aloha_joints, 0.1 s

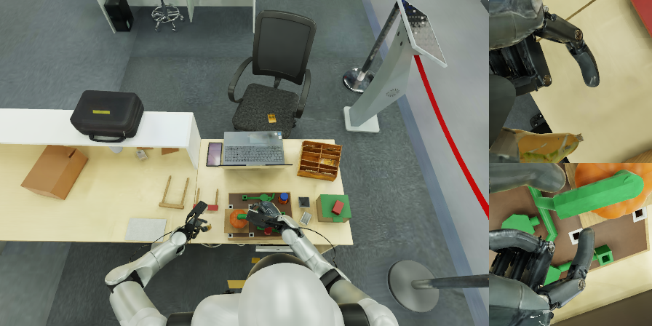R joints -29 0 35 -80 30 15 22, 400 10 152, -3 71 -70, 99 13 9, 38, tips 26 106 128, 18 150 137, 2 107 74, -20 110 78, -39 109 74. L joints -45 40 -72 -89 49 27 34, 387 220 77, -5 -81 -58, -50 -49 72, 46, tips 55 -106 119, 61 -158 129, 28 -105 68, 7 -114 72, -12 -119 68. Camera 79 48 1291, 46 -1 -89, -4 -100 -1
[-0.782, 0.702, -1.252, -1.553, 0.852, 0.465, 0.599, 0.48, 0.055, -0.106, 0.119, 0.061, -0.158, 0.129, 0.028, -0.105, 0.068, 0.007, -0.114, 0.072, -0.012, -0.119, 0.068, -0.514, -0.008, 0.614, -1.395, 0.518, 0.262, 0.382, 0.41, 0.026, 0.106, 0.128, 0.018, 0.150, 0.137, 0.002, 0.107, 0.074, -0.020, 0.110, 0.078, -0.039, 0.109, 0.074]

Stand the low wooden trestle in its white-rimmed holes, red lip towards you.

[-0.856, 0.701, -1.309, -1.507, 0.750, 0.399, 0.604, 0.53, 0.055, -0.106, 0.119, 0.061, -0.157, 0.129, 0.028, -0.105, 0.068, 0.007, -0.114, 0.072, -0.012, -0.119, 0.068, -0.514, -0.008, 0.614, -1.396, 0.518, 0.262, 0.382, 0.46, 0.026, 0.106, 0.127, 0.018, 0.149, 0.137, 0.002, 0.107, 0.074, -0.020, 0.110, 0.078, -0.039, 0.109, 0.074]
